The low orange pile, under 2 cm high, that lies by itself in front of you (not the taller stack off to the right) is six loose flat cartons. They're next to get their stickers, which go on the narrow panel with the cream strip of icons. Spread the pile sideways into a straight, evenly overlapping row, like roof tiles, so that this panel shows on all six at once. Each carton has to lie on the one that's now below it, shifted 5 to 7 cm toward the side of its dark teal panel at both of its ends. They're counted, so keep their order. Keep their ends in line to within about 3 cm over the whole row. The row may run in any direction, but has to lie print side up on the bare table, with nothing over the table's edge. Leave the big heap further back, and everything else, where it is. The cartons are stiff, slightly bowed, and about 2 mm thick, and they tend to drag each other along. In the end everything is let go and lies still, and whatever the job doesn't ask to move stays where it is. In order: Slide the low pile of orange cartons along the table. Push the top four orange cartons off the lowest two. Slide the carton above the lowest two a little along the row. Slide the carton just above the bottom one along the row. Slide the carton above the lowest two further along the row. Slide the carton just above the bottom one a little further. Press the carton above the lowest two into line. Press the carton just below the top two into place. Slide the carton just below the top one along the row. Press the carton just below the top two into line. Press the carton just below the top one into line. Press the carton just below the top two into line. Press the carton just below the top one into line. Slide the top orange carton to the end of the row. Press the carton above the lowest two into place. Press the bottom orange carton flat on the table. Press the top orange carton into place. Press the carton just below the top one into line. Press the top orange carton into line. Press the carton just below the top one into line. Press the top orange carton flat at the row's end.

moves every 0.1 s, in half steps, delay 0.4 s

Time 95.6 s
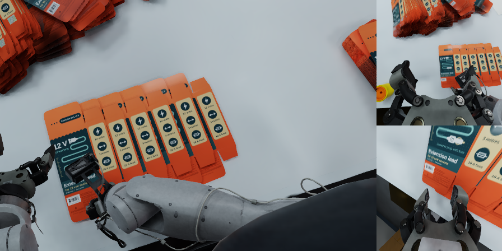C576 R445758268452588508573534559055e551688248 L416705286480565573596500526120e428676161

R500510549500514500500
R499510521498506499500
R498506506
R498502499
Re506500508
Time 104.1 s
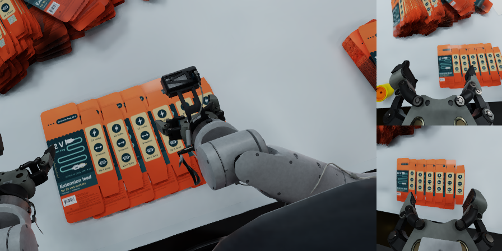C576 R500716312468577555592512537120e591694257 L416705286480565573596500526120e428676161

R606498535508506496500
R563500520
R525500507e511500487
Re497504490
hold
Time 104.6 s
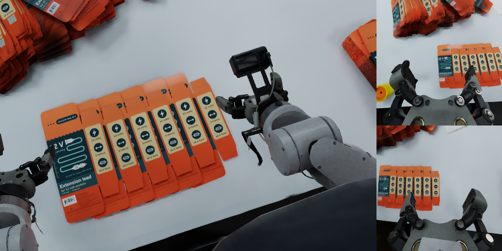C576 R531712324472571564594506534120e612693248 L416705286480565573596500526120e428676161

hold
hold
hold
hold
hold
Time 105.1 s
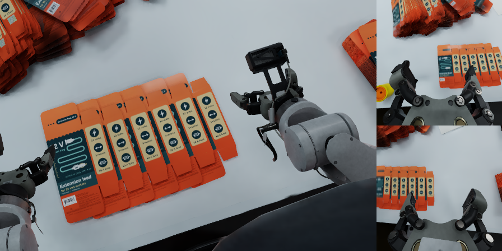C576 R536712326473571565594505534120e617692246 L416705286480565573596500526120e428676161

hold
hold
hold
hold
hold
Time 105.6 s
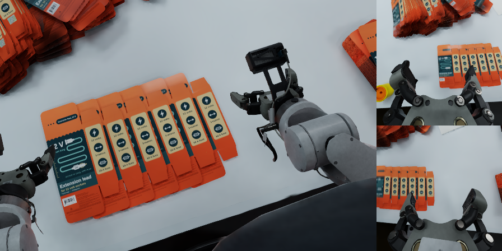C576 R536712326473571565594505534120e617692246 L416705286480565573596500526120e428676161

hold
hold
hold
hold
hold
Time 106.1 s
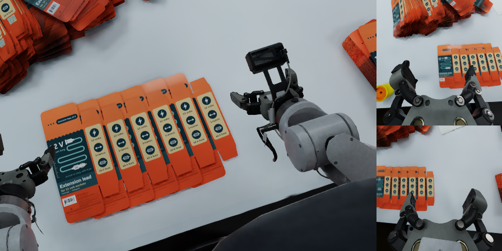C576 R536712326473571565594505534120e617692245 L416705286480565573596500526120e428676161

done
